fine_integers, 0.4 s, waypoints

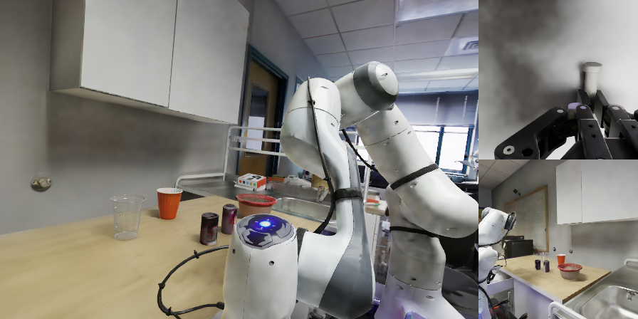R 196 486 26, -2 -1 -100, -99 -12 2, 13. Camera 85 741 464, 54 -84 -6, -83 -54 9
19606,48602,2634,23379,-20670,-37,1260

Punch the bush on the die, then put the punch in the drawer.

19965,48886,4201,23631,-20681,-97,2988
